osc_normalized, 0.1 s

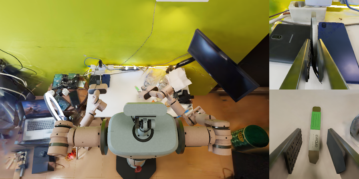R 502 -34 38, 51 40 -76, 62 -78 0, 37. L 587 335 50, 83 5 -56, 5 -100 0, 8. Camera -160 49 1291, 47 -2 -88, -1 -100 2

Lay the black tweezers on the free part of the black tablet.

[-0.008, 0.002, -0.012, 0.007, 0.005, 0.000, 0.07, 0.022, 0.045, -0.017, 0.002, 0.001, 0.014, 1.00]
